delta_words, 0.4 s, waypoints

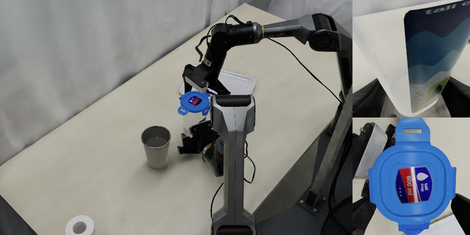R 70 804 852, -22 97 -10, -70 -9 71, 98. L 56 940 830, -34 39 86, 93 0 37, 68. Camera 964, 0 72 69, 100 1 0

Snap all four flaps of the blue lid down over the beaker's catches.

R up 1 near 3 tipnear 1 tipleft 1 close 33 L left 2 tipaway 0 close 41
